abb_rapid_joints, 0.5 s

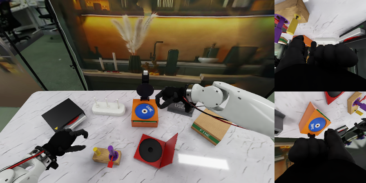R joints -33 -31 16 -92 3 -10 20, 467 -127 204, -38 80 -47, -91 -23 34, 0, tips 15 -142 183, 12 -160 185, 10 -130 121, 20 -128 110, 29 -125 98. L joints 134 -57 -102 -120 54 -14 1, 330 225 125, 7 -61 -79, 99 11 1, 31, tips -44 135 183, -41 186 184, -16 137 116, -2 136 108, 9 134 100. Camera 74 -30 702, 71 1 -71, -1 -100 -2
T_ROB_R: MoveAbsJ [-33.1,-30.9,16.4,-92.3,2.8,-10.3,20.0], vmax, fine, tool0;
T_ROB_R: g_MoveTo 0.0;
T_ROB_R: Set_thumb [14.5,-141.9,182.6];
T_ROB_R: Set_index [12.1,-159.8,184.9];
T_ROB_R: Set_middle [10.1,-129.8,121.2];
T_ROB_R: Set_ring [20.1,-127.7,110.4];
T_ROB_R: Set_little [28.9,-125.3,98.1];
T_ROB_L: MoveAbsJ [133.5,-56.7,-102.5,-120.0,54.4,-14.0,1.1], vmax, fine, tool0;
T_ROB_L: g_MoveTo 31.5;
T_ROB_L: Set_thumb [-44.2,135.0,183.0];
T_ROB_L: Set_index [-41.0,185.8,183.9];
T_ROB_L: Set_middle [-16.1,136.5,116.3];
T_ROB_L: Set_ring [-1.9,136.3,108.1];
T_ROB_L: Set_little [9.4,134.0,100.3];

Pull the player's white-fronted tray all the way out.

T_ROB_R: Set_thumb [14.1,-142.2,182.6];
T_ROB_R: Set_index [11.7,-160.4,185.3];
T_ROB_L: MoveAbsJ [128.3,-53.7,-104.2,-116.8,56.4,-9.1,-5.3], vmax, fine, tool0;
T_ROB_L: g_MoveTo 33.9;
T_ROB_L: Set_thumb [-43.8,135.4,183.0];
T_ROB_L: Set_index [-40.6,185.4,183.8];
